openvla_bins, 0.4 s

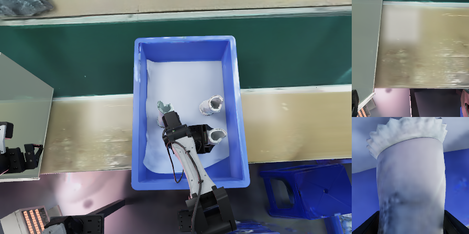R 135 78 856, 73 -3 68, -10 -99 6, 55. L -445 94 648, -2 -23 97, 100 -7 0, 98. Camera 965, 0 -25 -97

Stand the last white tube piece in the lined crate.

128 131 141 129 127 129 37 128 128 128 128 128 128 255
